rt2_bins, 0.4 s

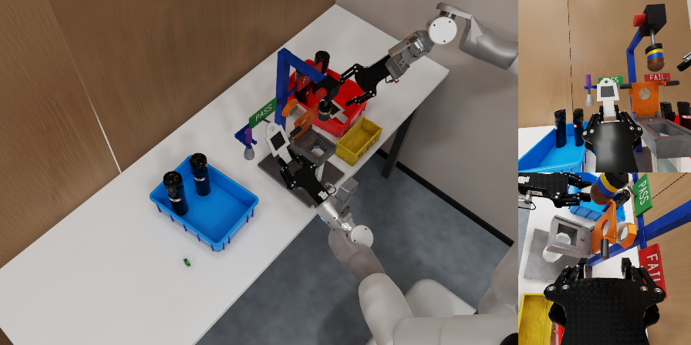R 575 -136 275, 42 69 -58, 82 -2 57, 44. L 586 62 194, 90 -2 43, -2 -100 0, 26. Camera 168 610 1183, 37 -40 -84, -73 -68 0

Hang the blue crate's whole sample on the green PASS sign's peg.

0 128 128 128 128 128 128 98 129 121 128 128 128 128 255
